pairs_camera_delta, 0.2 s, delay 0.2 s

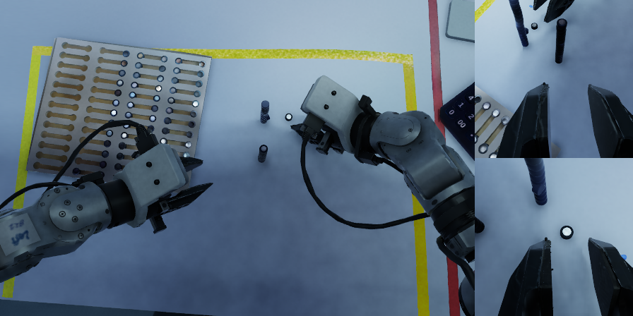R 93 -55 684, -63 -20 75, 48 -86 17, 25. L -47 22 595, 76 -24 61, 43 88 -19, 25. Camera 689, -3 -19 -98

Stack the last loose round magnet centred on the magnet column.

R: position x=-6 y=-3 z=+8 rotation rx=+0.1 ry=+0.2 rz=-0.3 grip=+1 | L: position x=+0 y=+0 z=+0 rotation rx=+0.0 ry=+0.0 rz=+0.1 grip=-1
